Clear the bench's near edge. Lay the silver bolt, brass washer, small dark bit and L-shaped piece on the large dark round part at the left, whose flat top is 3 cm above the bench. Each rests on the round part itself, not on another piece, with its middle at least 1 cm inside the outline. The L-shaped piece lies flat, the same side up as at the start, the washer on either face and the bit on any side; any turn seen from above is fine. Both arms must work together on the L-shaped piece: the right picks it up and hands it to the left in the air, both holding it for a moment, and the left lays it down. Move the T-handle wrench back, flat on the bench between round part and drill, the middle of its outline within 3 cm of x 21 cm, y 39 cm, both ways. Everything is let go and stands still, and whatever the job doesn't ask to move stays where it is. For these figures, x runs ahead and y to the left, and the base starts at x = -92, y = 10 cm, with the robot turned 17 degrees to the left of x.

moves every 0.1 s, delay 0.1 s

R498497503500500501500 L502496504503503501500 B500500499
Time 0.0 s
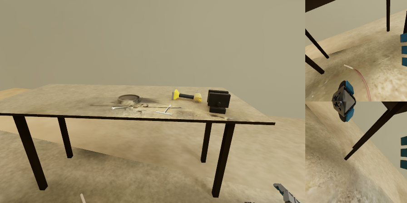C521 R622667363485569571401495485141e620640260 L392697335472541587596504529144e377647249 E500521

R496495505500500502500 L505492508506506503500
R496494506500500503500 L506491509507507503500
R497495505 L504494507505505502500
R497494505499500502500 L504494507505505502500
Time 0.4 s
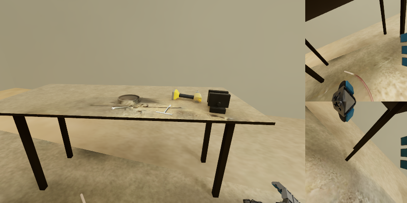C521 R621666365483569570402492485141e620640261 L394694338478533592598506521144e376646249 E500521

R496493505 L506491508507507503500
R495493506500500502500 L506491509507507503500
R496495505 L504494507505505502500
R497495504499500502500 L504494506505505502500
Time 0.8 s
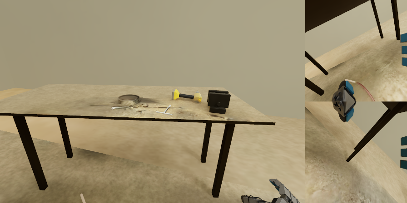C521 R619663367482570569402489485141e620640263 L396691341486523596599508513144e375646251 E500521

R496494505499500503500 L506492507506506503500
R495493506500500503500 L507491508507507503500
R496495504 L505493506505505502500
R497495504499499502500 L504494506505505502500
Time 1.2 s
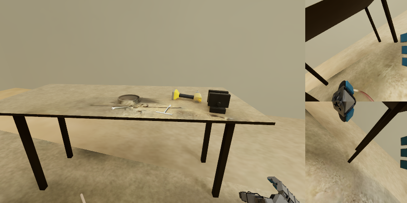C521 R617661369479570569402486485141e620639264 L398688344494514599599511505144e373645252 E500521

R496494506 L506492508507506503500
R495493506499499502500 L507491508507506503500
R496495504 L505494505504505502500
R497495504500500502500 L505494505504505502500
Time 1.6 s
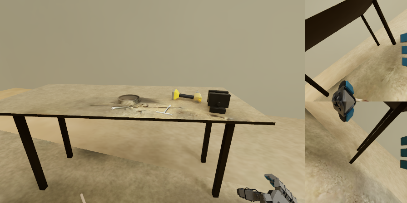C521 R615658371476570567403483484141e620639265 L401684347502505600599515497144e372645254 E500521

R496494505499499502500 L507491506507506502500
R495493506499499502500 L507490507508507503500
R497495504 L504494505505505502500
R496495503499499502500 L504494505504504502500
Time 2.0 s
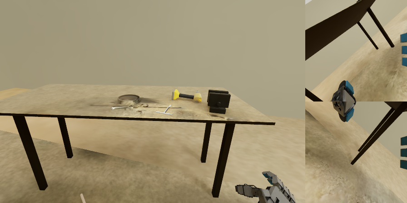C521 R614656373474570566403480483141e620638267 L403681349511496599598519490144e371644255 E500521

R495494504499499503500 L506491506506506503500
R495493506499499502500 L507490506508507503500
R496495504 L505494504505504502500
R495493505499498502500 L506491505506506503500
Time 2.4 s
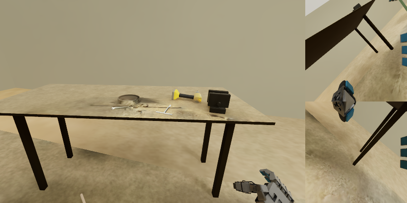C521 R612653375471571564404477482141e620638268 L406678351519488597596523484144e369643257 E500521

R492490507498498503500 L510485508511510504500
R491489507498498503500 L511484509512511505500
R490489507498497503500 L511484508511511505500
R491489507498496503500 L510483508512511505500
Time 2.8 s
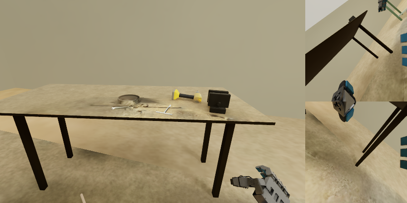C521 R608650378466572561406473480141e620637270 L410672354534475591591533475144e368642260 E500521

R491488507498496503500 L510484507512510505500
R491488507498497503500 L510484506512510505500
R490489507498497503500 L510483506512511505500
R490489506498496502495 L510483506512511505491
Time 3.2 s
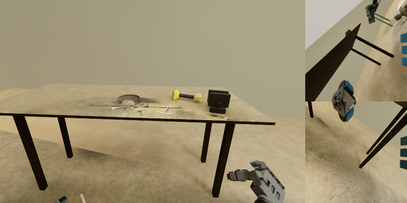C521 R604645380460572556408468476141e620635273 L415665357551462578583545467144e365640263 E500521

R490489505498495502495 L510483506512510505491
R490489505498495502493 L510483505512510505494
R490489505498496501493 L510483504512510505494
R489489504498496501491 L509483504512510505490
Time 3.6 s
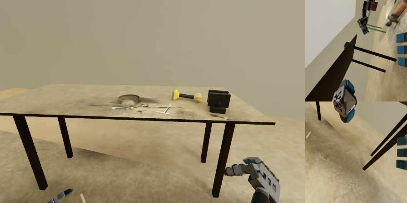C521 R599640383454573551411465471128e621634275 L419657359565454560574557464128e363637267 E500521

R489489504498495502494 L509483504513511506493
R489489504498494501490 L508483503513510506490
R490488504498495501494 L508483502512510505494
R489488503498495501491 L508483502512510505490
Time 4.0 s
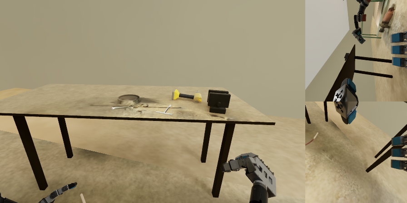C521 R594636384450574544414462465112e621633277 L423650360577450539563570465112e361635271 E500521

R488489502498494500494 L508482503513510506494
R489489502498494500490 L508483502513510506491
R489489502498494500494 L508483501512510506494
R489489501498494500491 L507483501513510506490
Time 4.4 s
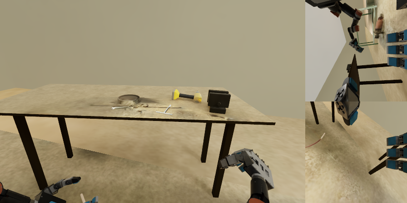C521 R589631385446576537418461459095e621631280 L427642361586452517551581471096e360632275 E500521

R489488501498494500494 L507483501513510505493
R489488501499494500491 L507483500513510506490
R489488500499493499494 L506483500513509506494
R489489500499493499490 L506483500513509506490
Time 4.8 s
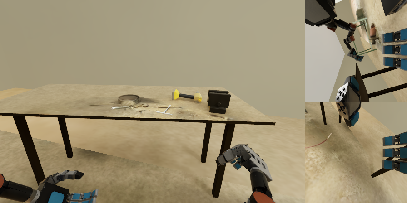C521 R584627385443577529422460452080e622629282 L430635361591459494539590481079e358629279 E500521

R489489500499494499494 L506483500513510506494
R488489499499493499491 L506483500513510506491
R488488498499493499494 L506484500513509506494
R489488498499493498491 L505484499514509506490
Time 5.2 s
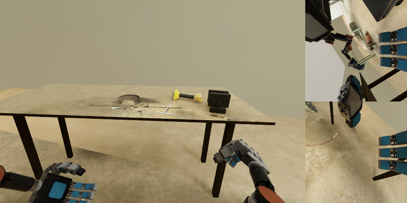C521 R579622385442579521426460445063e623628285 L432628360592471473529596495064e357625283 E500521

R488488498500493498494 L505484499514509507493e492488508
R489488497500493498490 L505484499513509507490e493487509
R489489497500493498494 L505484498513509507494
R489488497500493498491 L505484499514509506491
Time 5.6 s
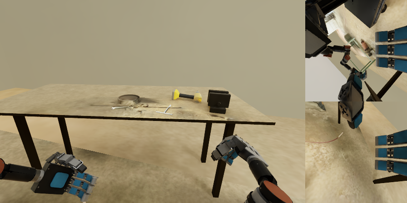C521 R574617383443581514431462438047e624625287 L435621360589488456519598512047e355620286 E500521

R489488496500493498494 L504484499514509506494
R489488495500493498490 L504484499514509507489
R489488495500492497494 L504484499514509507494
R488488495501492497500 L504484498514508507500
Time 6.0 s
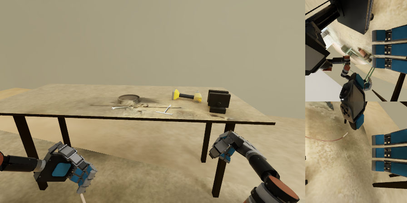C521 R569612381445583507438465430031e624623290 L436615359582508443512595530030e355617290 E500521

R489488495501493498500 L504484498514508507500
R489488495501493497500 L504485499514508507500e494486508
R489488494501493497500 L503485499514508507500e493485507
R489488493502492497500 L502485498514508508500
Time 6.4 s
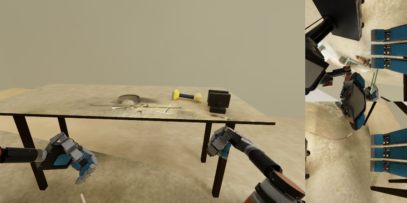C521 R564607379448585502444468423028e625620292 L438608358572530437507587549028e354612293 E500521

R489488493502492497500 L503485498514508507500
R490488493502493497500 L503485498514508507500
R490488493502493497500e495499503 L503485499514508508500
R490488493502492496500e493500502 L503485499514508508500
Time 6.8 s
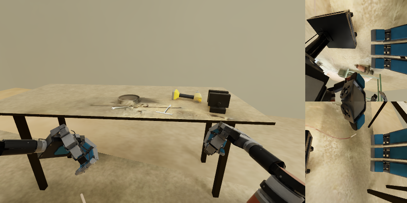C521 R559602376452588499452473416028e626618294 L439602357559551438504575566028e353607296 E500521

R489488492502492497500 L503485499514507507500
R489487492502493497500 L503485498515507507500e494485505
R490487492503493497500 L503485498515507508500e493483505
R495493495502496498500 L501492499508504505500
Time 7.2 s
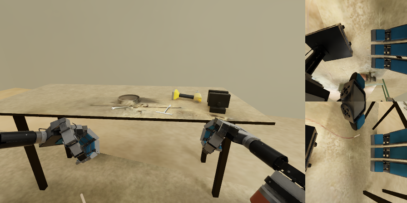C521 R554597372457590496461478411028e625616296 L440596357545570445505559580028e352602298 E500521

Re496503499 L500497500
Re495504498
hold
Re511492504
